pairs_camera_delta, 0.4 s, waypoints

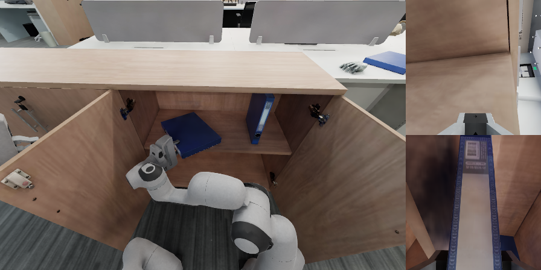R -132 58 814, 64 -51 57, -5 -77 -64, 39. L -499 23 453, 69 -19 70, 32 -79 -52, 0. Camera 1168, 0 -70 -71

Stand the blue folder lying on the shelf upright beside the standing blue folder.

R: position x=+114 y=-81 z=-57 rotation rx=-19.6 ry=+0.1 rz=-24.0 grip=-39 | L: position x=+0 y=+0 z=+0
